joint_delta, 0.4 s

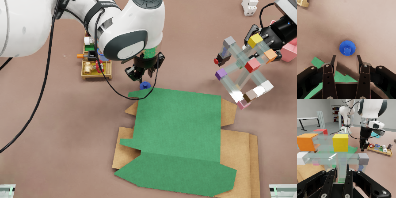R joints 29 20 -31 -121 59 87 -150, 431 -308 201, -41 80 -44, 89 46 1, 24. L joints -39 38 -14 -95 11 131 -89, 425 -3 88, -2 1 -100, 51 -86 -2, 40. Camera 20 -6 834, 40 -1 -92, -1 -100 1

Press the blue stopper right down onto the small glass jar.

R500500500500500500500476 L492534511493512551490500
